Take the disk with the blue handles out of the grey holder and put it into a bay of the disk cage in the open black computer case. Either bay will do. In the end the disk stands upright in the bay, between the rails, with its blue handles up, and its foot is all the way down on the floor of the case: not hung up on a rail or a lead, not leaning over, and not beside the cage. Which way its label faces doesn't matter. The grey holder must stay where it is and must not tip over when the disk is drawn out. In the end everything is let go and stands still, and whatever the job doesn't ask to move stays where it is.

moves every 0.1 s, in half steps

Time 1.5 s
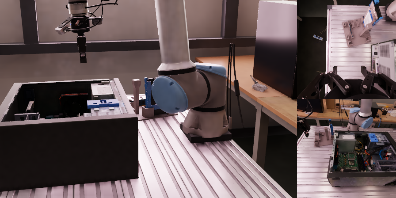C517 R433572627503600504517503402088

R513500496500514500465
R526498492500528500465
R549494484500554502466
R564492481502570502483
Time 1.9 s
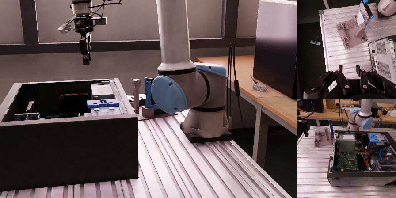C517 R439572625504600503495503400053

R577492475502588502500
R581492476502592502500
R584492474502594502500
R586492473502594502500
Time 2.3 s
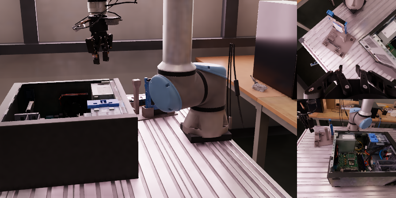C517 R452570621504600502447504415053

R586492473502594502500
R586492473502596502500
R586492474502596502500
R584492474500596502500
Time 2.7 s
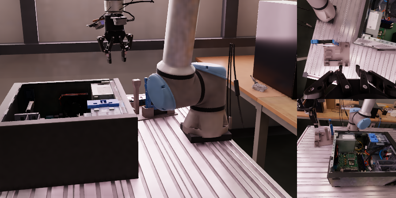C517 R469569615504600501405504468053

R586492474502594502500
R584492472502594502500
R586492473502594502500
R586492473501596504500
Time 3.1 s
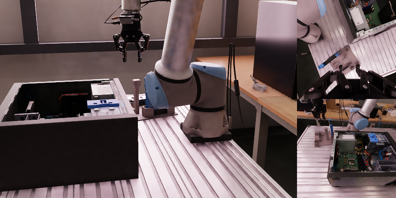C517 R485568610502600500404502528053

R586494474502594502500
R584494474502594502500
R577494475500588502500
R573494476502582502500
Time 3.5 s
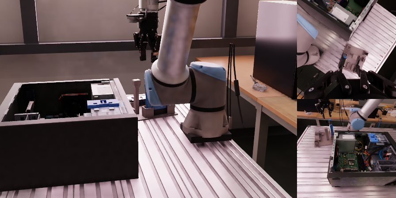C517 R500567606500600500435500576053

R554496483500560502500
R539496489500544500500
R517498495500520500500
R507500497500508500500
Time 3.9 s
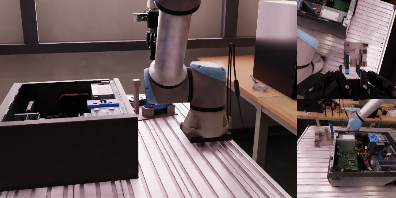C517 R506566604500600500456500590053

hold
hold
hold
hold
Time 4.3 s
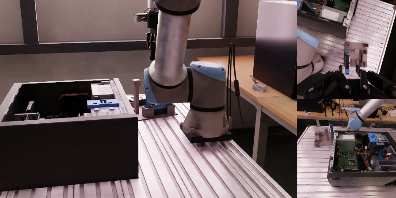C517 R506566604500600500456500590053

R504522501500500500484
R506544501500500500484
R506568501500500500485
R504574501
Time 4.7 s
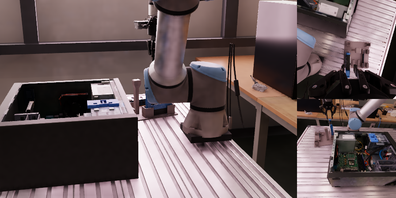C517 R507574604500600500456500590037

R502562500
R500544500
R500528500
R500528500
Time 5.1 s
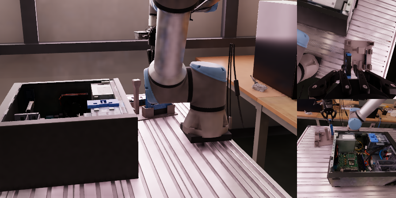C517 R507582604500600500456500590037

R500516500
R500508500
hold
hold
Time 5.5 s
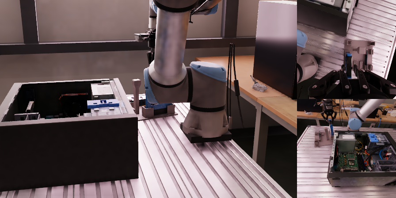C517 R507584604500600500456500590037

R500500500500500500463
R500500500500500500463
R500500500500500500465
R500500500500500500480
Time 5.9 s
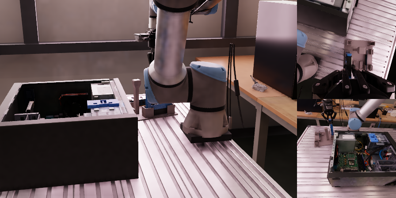C517 R507584604500600500456500590021

R500500500500500500479
R500500500500500500479
R500482500
R500464500
R500428502
R500408502
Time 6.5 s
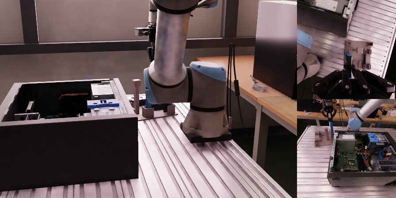C517 R507576604500600499456501590021

R500374502
R500356502
R495342495502498500490
R488344486502494500490
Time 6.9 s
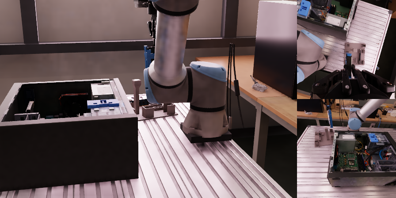C517 R507550603500600500455500590021

R460372450502482500490
R437396420500470500490
R414440387500460500490
R409462380500456500490
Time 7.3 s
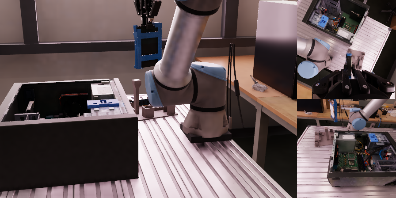C517 R495533588500600500439500579021

R404492375500454500490
R404496375500454500490
R404502375502456500490
R404500375502456500490
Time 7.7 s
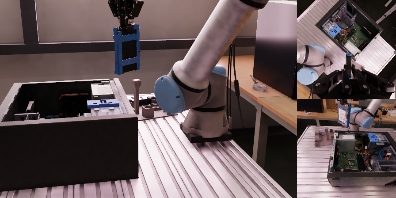C517 R477533565500600500419500558021

R404502375502454500490
R402502375500454500490
R403502373500454502490
R403502373500454502490
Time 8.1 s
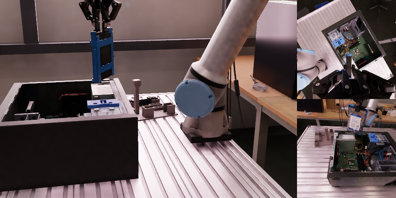C517 R460534541500600500405500532021

R403502373500454500490
R403502373500454500490
R402502375500456500490
R404502375500456502490
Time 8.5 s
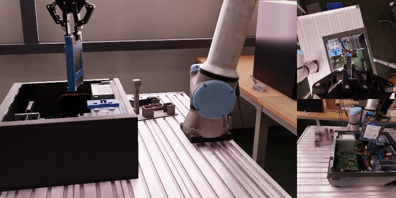C517 R442535518500600499400500504021

R407506380500462500490
R413508385500466500490
R421516397500478500490
R427518406500484502490
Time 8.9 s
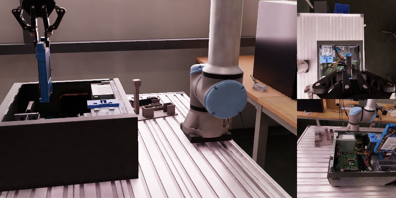C517 R427537498500600499401500484021

R445520429500494502490
R458516448
R480508474
R490502488
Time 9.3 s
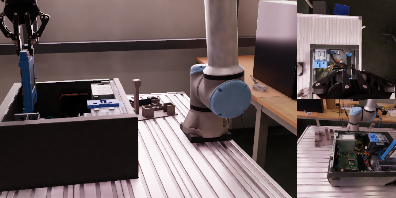C517 R420540489500600499402500482021

hold
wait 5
R502514498
R505530495
R507546497
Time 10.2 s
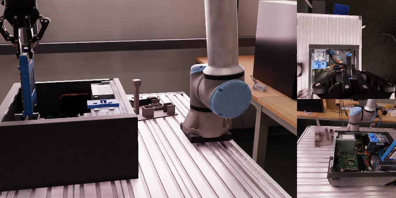C517 R420543489499600499402499482021

R504546499
R502540500
R502532500
R502530502
